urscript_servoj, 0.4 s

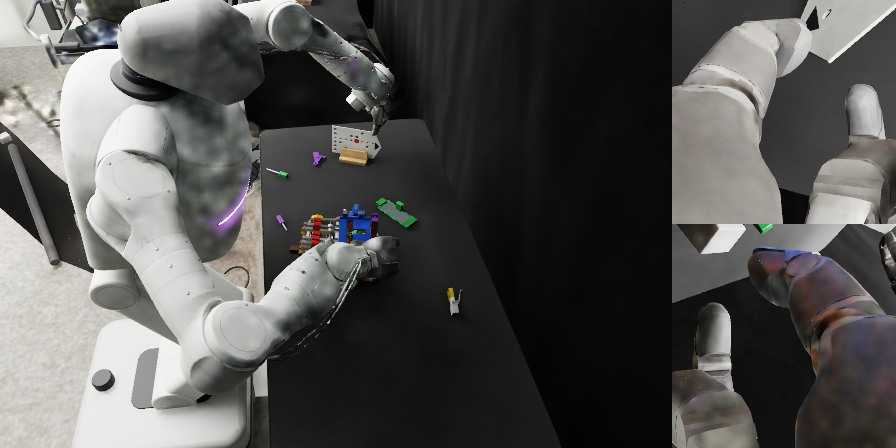R joints 75 -58 -7 105 -78 -16 -22, 443 -77 158, 8 64 -76, -98 19 5, 21, tips -44 -80 196, -42 -107 196, -24 -78 97, -5 -82 91, 16 -87 80. L joints 105 -21 -78 49 -1 7 -34, 532 433 126, -27 1 -96, 40 91 -10, 30, tips -46 76 197, -45 114 197, -25 77 99, -5 79 94, 14 83 85. Camera 259 -829 1058, 8 68 -73, 99 -12 0
servoj([1.3069, -1.0159, -0.1234, 1.8372, -1.3616, -0.2848, -0.3813]) # right
rq_move(197) # right
set_thumb([-0.044, -0.080, 0.196]) # right
set_index([-0.042, -0.107, 0.196]) # right
set_middle([-0.024, -0.078, 0.097]) # right
set_ring([-0.005, -0.082, 0.091]) # right
set_little([0.016, -0.087, 0.080]) # right
servoj([1.8369, -0.3639, -1.3625, 0.8543, -0.0147, 0.1282, -0.5883]) # left
rq_move(173) # left
set_thumb([-0.046, 0.076, 0.197]) # left
set_index([-0.045, 0.114, 0.197]) # left
set_middle([-0.025, 0.077, 0.099]) # left
set_ring([-0.005, 0.079, 0.094]) # left
set_little([0.014, 0.083, 0.085]) # left

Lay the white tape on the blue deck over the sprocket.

rq_move(191) # right
servoj([1.8066, -0.3030, -1.4411, 0.8238, 0.0883, 0.0937, -0.6049]) # left
rq_move(175) # left
